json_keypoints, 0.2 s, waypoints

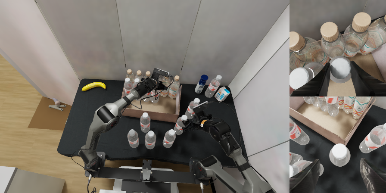R 201 -211 258, 53 32 -79, 50 -86 -1, 61. L 453 -31 225, 61 -20 -77, -35 -94 -4, 32. Camera -163 2 1057, 53 4 -85, 6 -100 0
{"right": {"points": [137.4, -248.6, 352.5, 180.2, -175.7, 258.1, 221.1, -245.8, 257.5]}, "left": {"points": [379.3, -7.6, 316.9, 443.5, -55.5, 223.8, 461.5, -6.7, 225.7]}}

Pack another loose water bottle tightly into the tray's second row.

{"right": {"points": [136.6, -248.0, 352.1, 180.4, -175.5, 257.8, 221.1, -246.1, 257.7]}, "left": {"points": [378.3, 1.3, 321.0, 453.7, -35.2, 234.5, 460.7, -16.4, 235.0]}}
